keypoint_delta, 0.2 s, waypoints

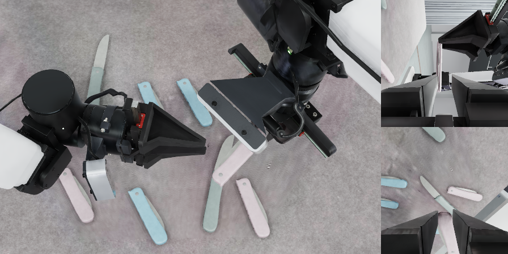R 104 588 261, -12 99 -9, 59 0 -81, 19. L 17 590 240, 98 -2 -20, -2 -100 1, 18. Camera 723, 2 91 41, 100 -2 0

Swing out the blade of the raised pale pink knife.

R495496491510500472494500508 L532502508488505460488495460
